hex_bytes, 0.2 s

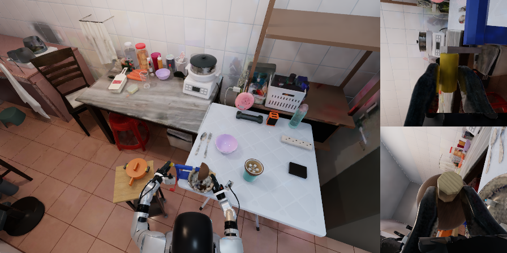R 106 917 418, -37 -24 90, 13 95 30, 25. L -131 885 476, 46 14 88, -3 99 -14, 20. Camera 1034, -1 76 65, 100 2 0

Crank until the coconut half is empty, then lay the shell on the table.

7FE8088007EE8067EAFFF7EC8198BB7FE7FE807FFF
